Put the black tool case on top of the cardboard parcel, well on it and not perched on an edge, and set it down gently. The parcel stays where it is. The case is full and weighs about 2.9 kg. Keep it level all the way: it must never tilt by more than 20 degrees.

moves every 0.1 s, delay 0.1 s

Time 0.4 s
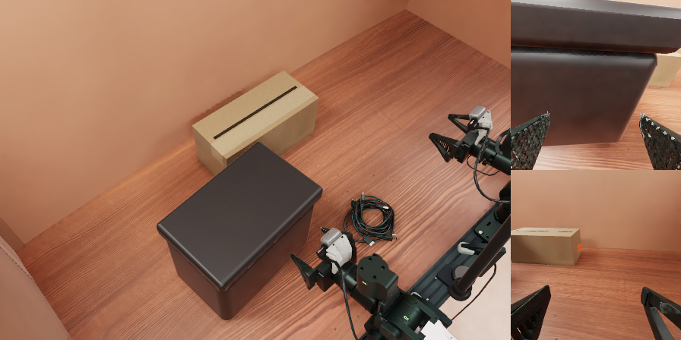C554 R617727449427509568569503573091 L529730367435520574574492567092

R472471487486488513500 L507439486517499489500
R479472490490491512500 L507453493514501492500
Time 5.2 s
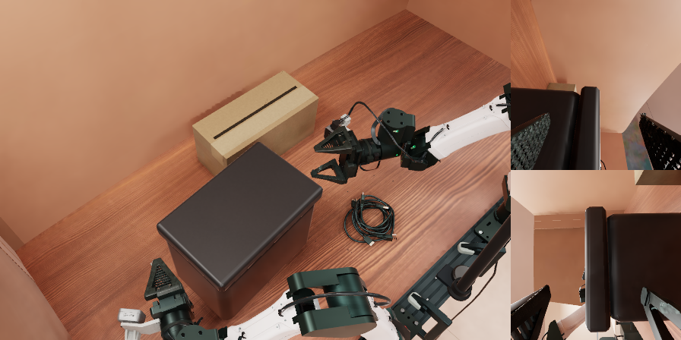C554 R532713409403503476503600498091 L455711342467497594494400495092

R493484498500500504500 L502488502498499505500
R493484498500500504500 L502487502498499506500
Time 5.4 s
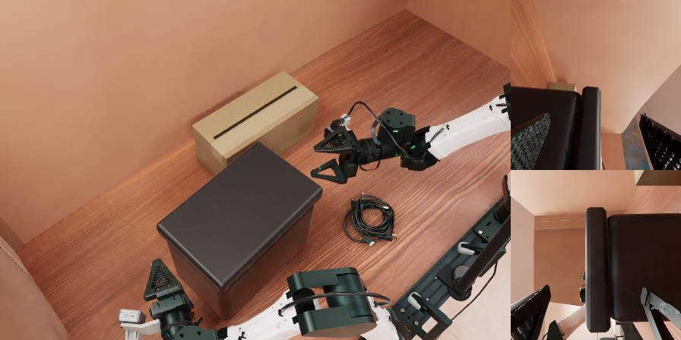C554 R532712409403502476503600498091 L455712342467498594492400495092

R495489498500500503500 L503485502498499508500
R497494499 L502487502499500507500
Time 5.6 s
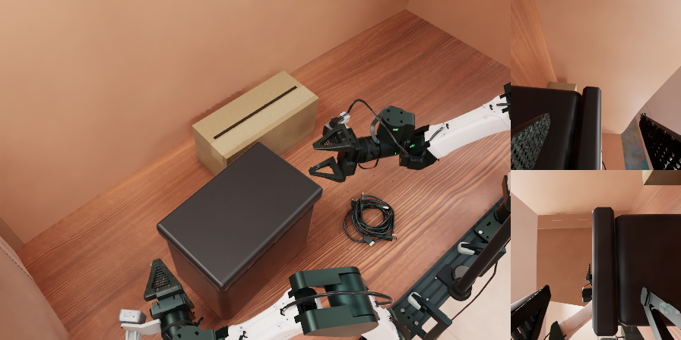C554 R531710409403500476501600499091 L455711342467498594494400495092

R498498500 L500493501500499503500
hold
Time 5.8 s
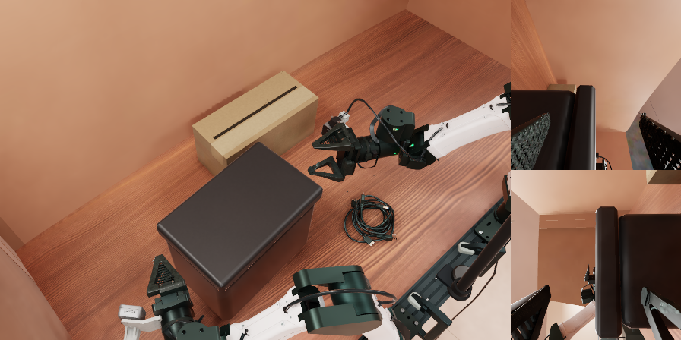C554 R530709409403500476500600498091 L456709343467497594500400497092

hold
hold
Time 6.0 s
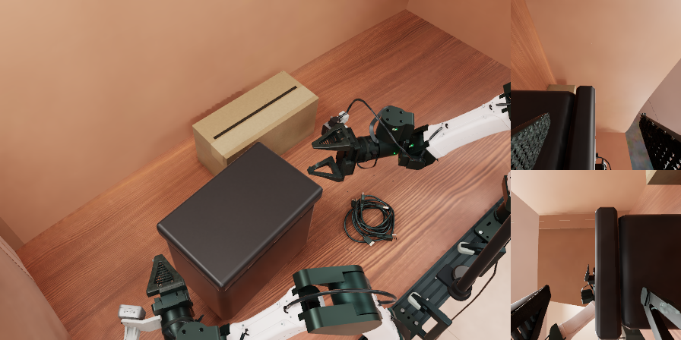C554 R530709409403500476500600498091 L456709343467497594499400496092

hold
hold
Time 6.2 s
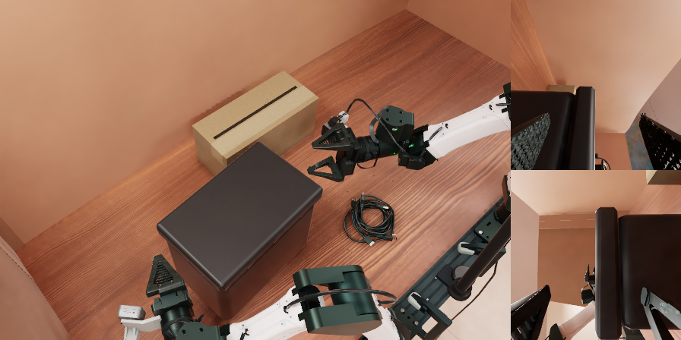C554 R530709409403500476500600498091 L455709343466497594499400496092

R496498499 L502498504500501500500
R491498499 L504497508
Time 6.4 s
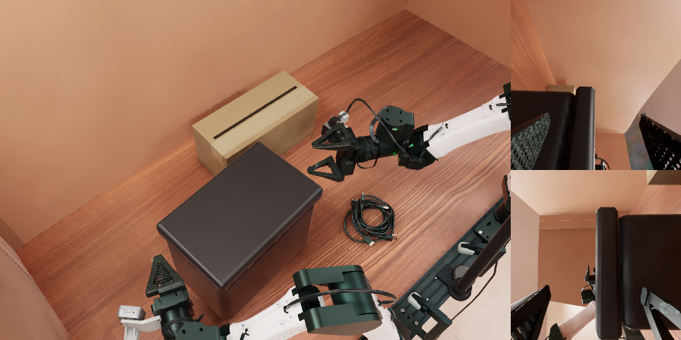C554 R530709409403499476500600498091 L455709343466497594498400496092

R489497495 L509496512500503500500
R489498492 L512495514500503501500
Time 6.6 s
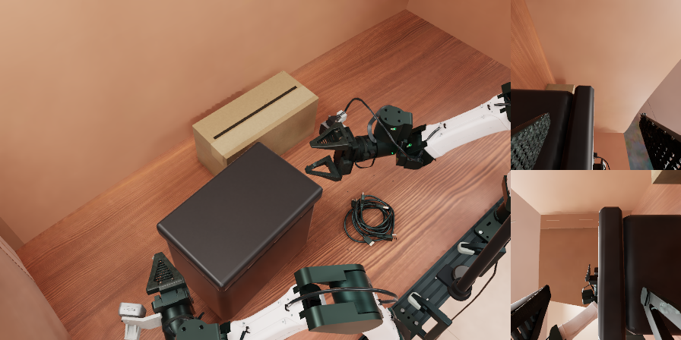C554 R528708408403498476498600499091 L456708344467497594497400496092

R489500490 L513497513499504501500
R490502490 L513499513499504501500
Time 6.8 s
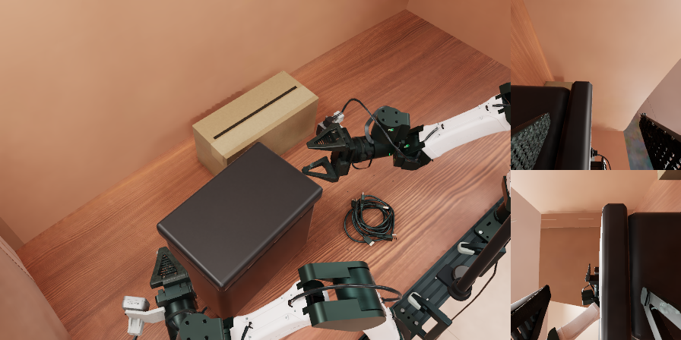C554 R526707407403498476498600499091 L458707347469497595497400496092

R492504494 L511500510499503501500
R494505496 L508502507499503502500
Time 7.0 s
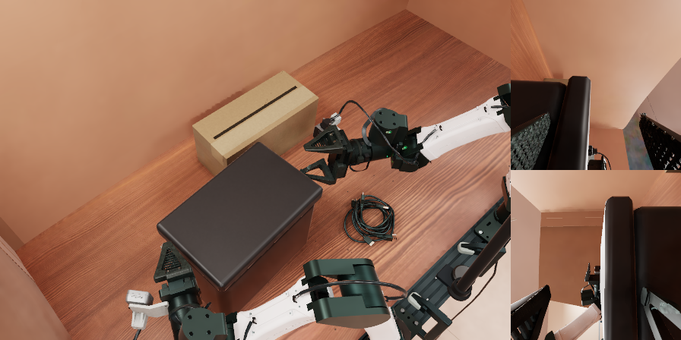C554 R525706404403497475498600499091 L460707349471497596497400496092

R495505498 L506502505
R496505498 L505502504
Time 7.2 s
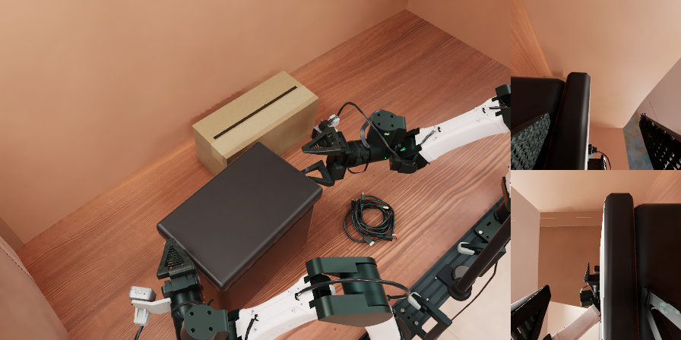C554 R524707404403498476498600499091 L461707350471497596496400496092

R496505498 L505502504
R497505498 L505501503
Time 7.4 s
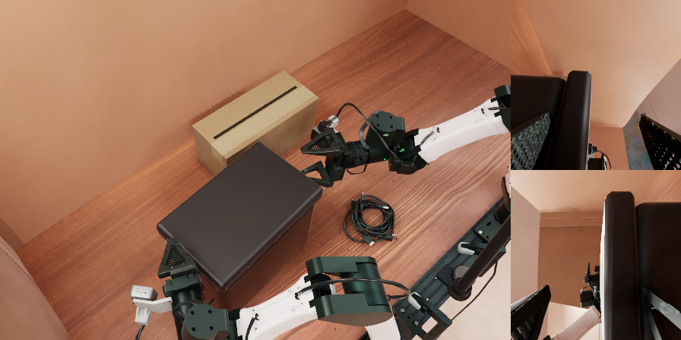C554 R523707403403497476498600498091 L461707351472497596496400496092

R497504498 L505500503
R496503498 L505500503
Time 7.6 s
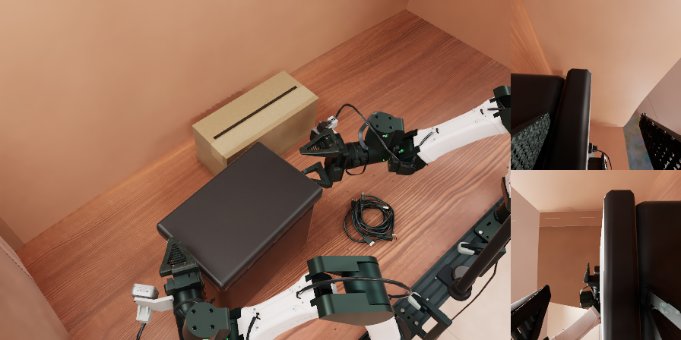C554 R523707403403498476498600498091 L462707351472497596496400496092

R496503494500499498500 L507501506499503501500
R497503490500498498500 L508502507499504501500
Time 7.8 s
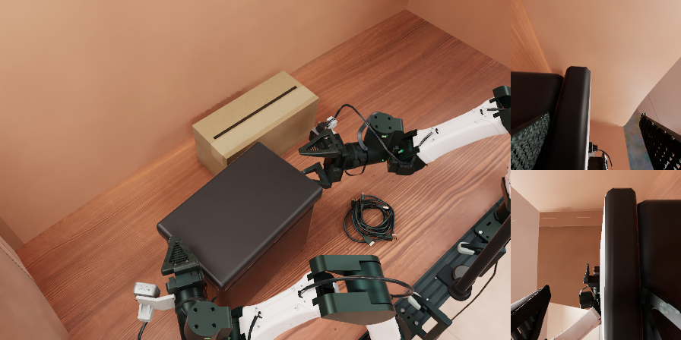C554 R522707402403498476498600498091 L463706352473497596497400496092

R498503491 L507503506499504501500
R499502491500497499500 L509503507499505500500
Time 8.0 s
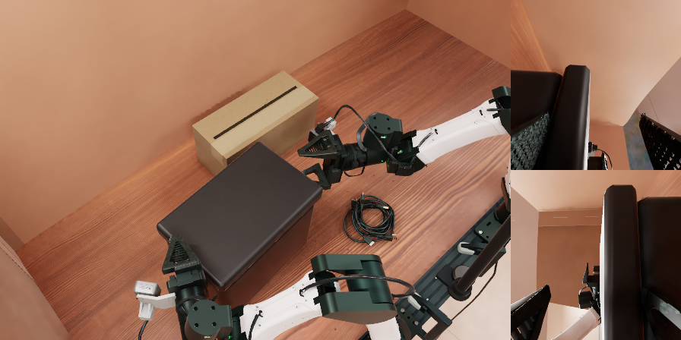C554 R522707402403498476498600498091 L463706352473497596497400496092

R499501489500497499500 L510503508499506500500
R499500490 L509501507499505501500
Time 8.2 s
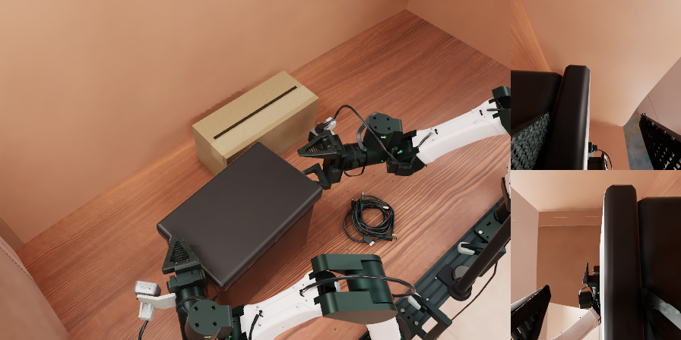C554 R522707402403498476498600498091 L463706352473497596497400496092

R499499492 L507500506499504501500
R499497495500499499500 L505497504500503501500
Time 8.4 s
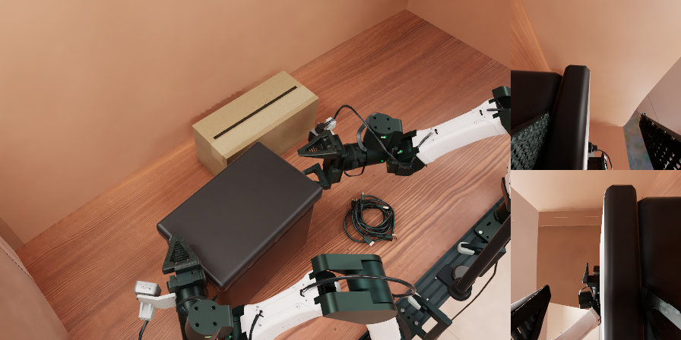C554 R522707402403498476498600498091 L463706352472497596497400496092

R499494498500500499500 L503494502500502501500
R499495497 L503494503
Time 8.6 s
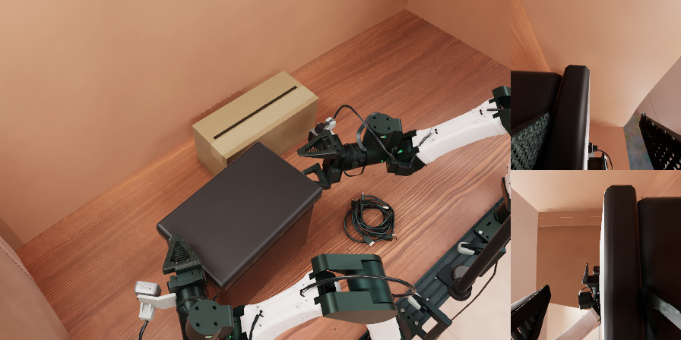C554 R521707402403499476499600498091 L463706352472497596497400496092

R500495497 L503494503
R501495497 L504494504499503501500
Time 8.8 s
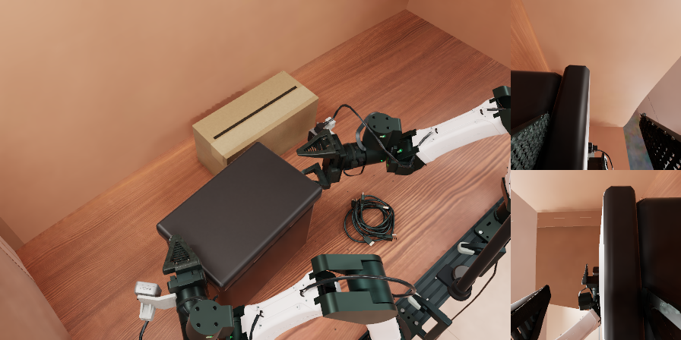C554 R521707402403499476499600498091 L463706352472497596497400496092

R501495496 L504494503499503501500
R501495497 L504494504499503502500
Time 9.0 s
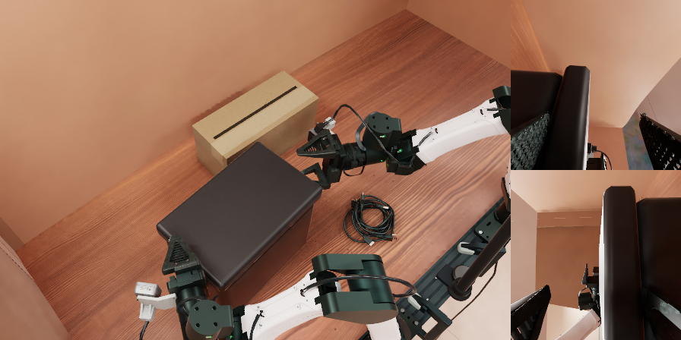C554 R521707402403499476500600498091 L463706352471497596495400495092

R501495497 L504494504499503503500
R501495497 L504494504499503503500
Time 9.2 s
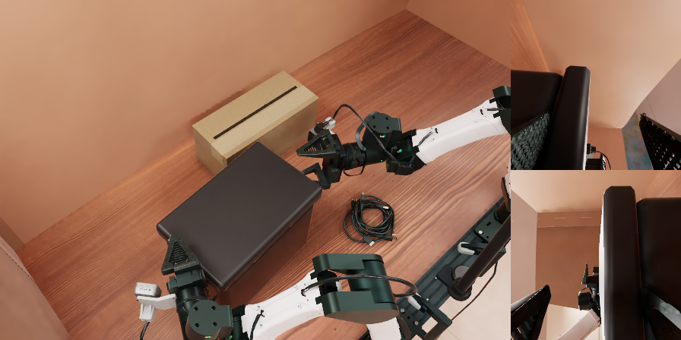C554 R521707402403499476500600498091 L463706352471497596495400495092

R501495497 L504494503499503503500
R501495497 L504494503499503503500
R501495497 L504494503499503503500
R501495497 L503494503499503503500
R501485498501500502500 L502490501499502503500
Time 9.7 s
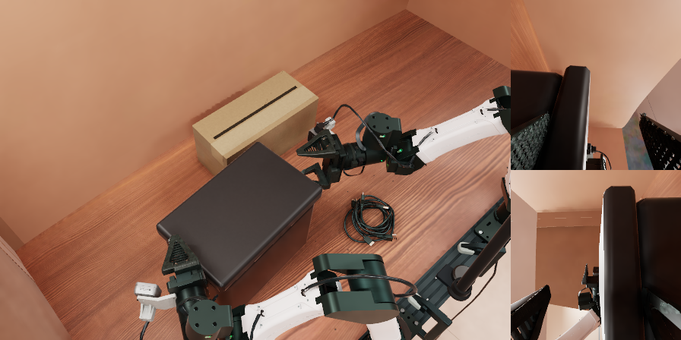C554 R521707402403499476500600498091 L463706352471497596495400496092

R501476500501500504500 L500486500499501503500
R502469501501500506500 L498482499500500504500
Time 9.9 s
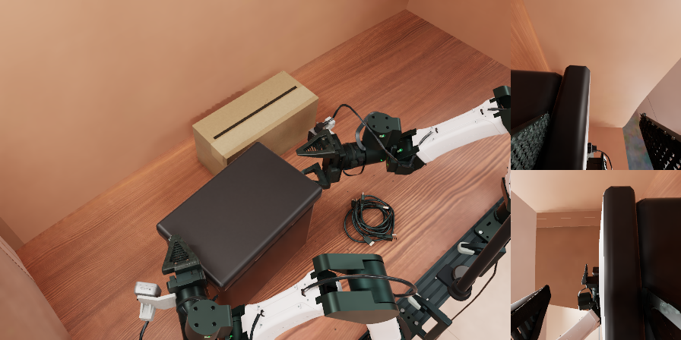C554 R521707402403500476501600498091 L463706352472498596495400496092

R503463502501501507500 L498479498500500505500
R504459503501501508500 L497477497500499505500
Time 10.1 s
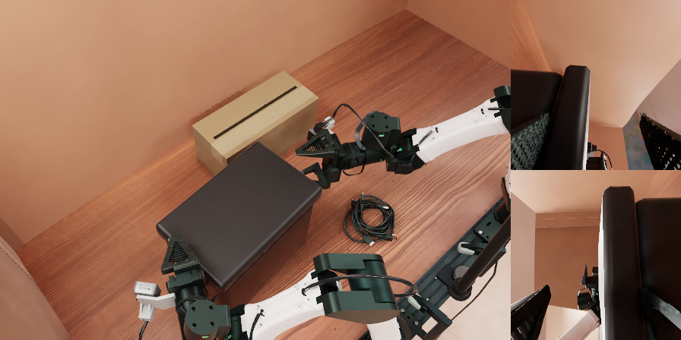C554 R521707402403501476501600498091 L463706352472498596495400496092

R504459503501501509500 L497478497500499505500
R504460503501501509500 L497478497500499505500
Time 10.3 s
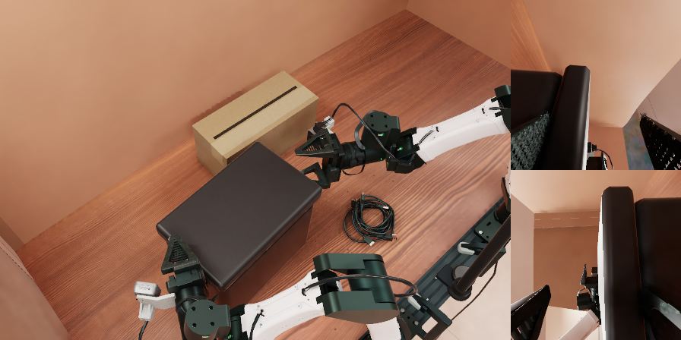C554 R521707402403502476502600498091 L463706352472498596495400496093

R505460503501501510500 L497478497500499505500
R505459503501501510500 L497478497500499505500
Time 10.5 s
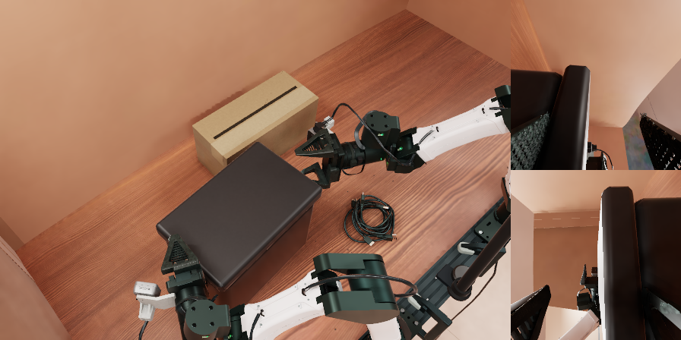C554 R521707402403502476502600498091 L463706352472498596495400496093

R505460502501501509500 L497477497500499505500
R505460502501501509500 L497478497500499505500
R505460503501501509500 L498478497500499505500
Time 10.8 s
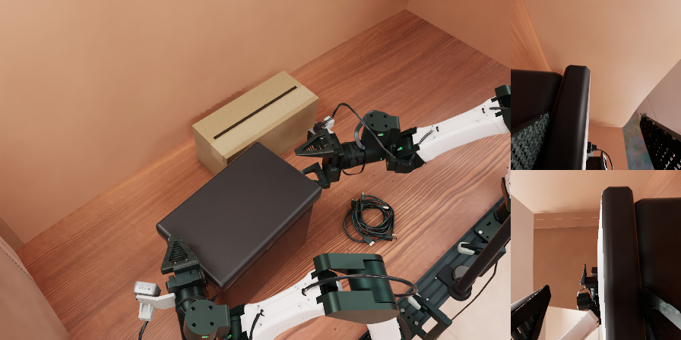C554 R521707402403502476503600498091 L463706352472498596495400496093

R505461502501500510500 L497480497500499505500
R505461501501500510500 L497483497500498504500
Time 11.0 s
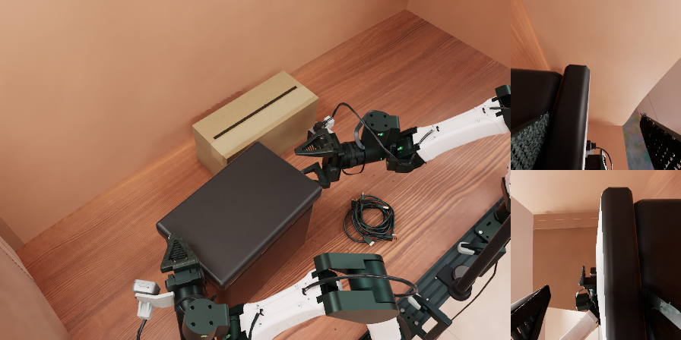C554 R521707402403503477503600498092 L463705352474498597495400496093

R505462501502500510500 L497487497500497504500
R505463501502500510500 L497490497501496504500
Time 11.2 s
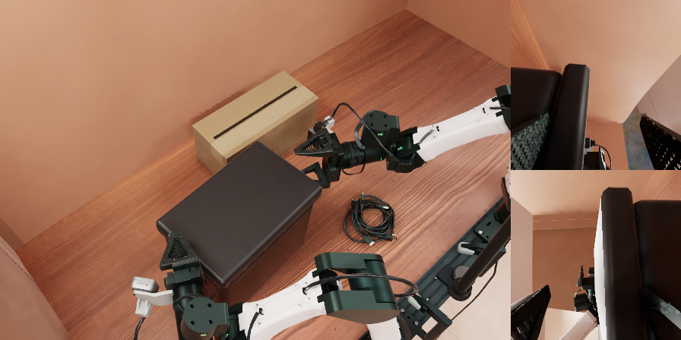C554 R521707403403503477503600498092 L463703352476498597496400497093

R504463500501499509500 L497491497501496503500
R504463497501498509500 L500492499500498502500
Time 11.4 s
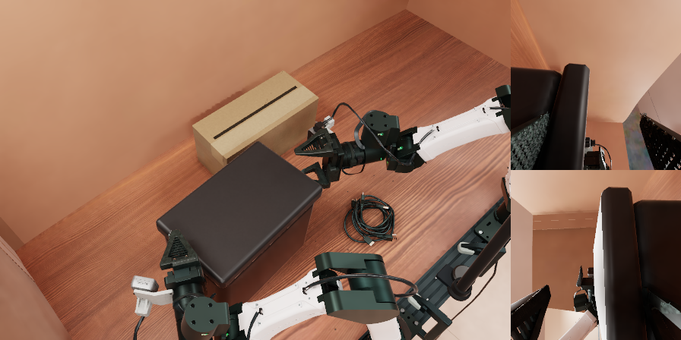C554 R521707403403503477503600498092 L463702352476498597497400497093

R504462494501497509500 L502495502500500500500
R504464491501496508500 L504494504500502501500
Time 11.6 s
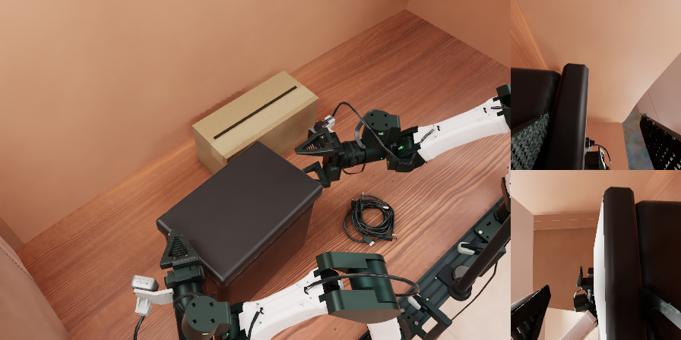C554 R521706403403502477503600498092 L464702352476498597496400497093

R503467491501496508500 L504495504
R503468489501495508500 L506496505499503501500
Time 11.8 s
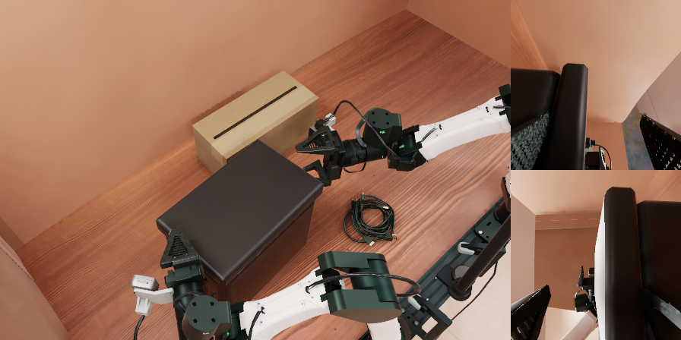C554 R521705403403502477502600498092 L464701352476497597497400496093

R503469486501494507500 L509498507499505500500
R503468484500494507500 L511497509499506501500
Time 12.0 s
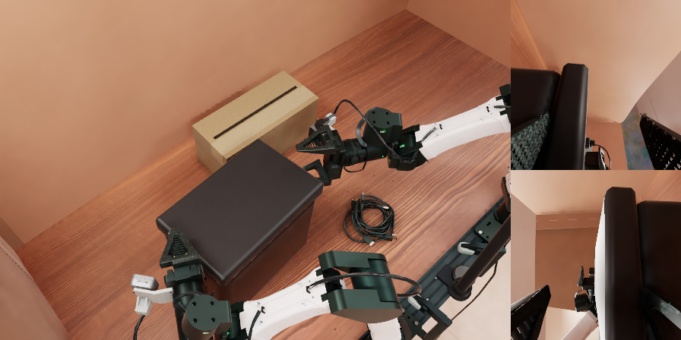C554 R521704403403502477502600498092 L464700352476497597496400496093

R503468483500493508500 L511498509499506501500
R503469484500494508500 L511499509499506500500
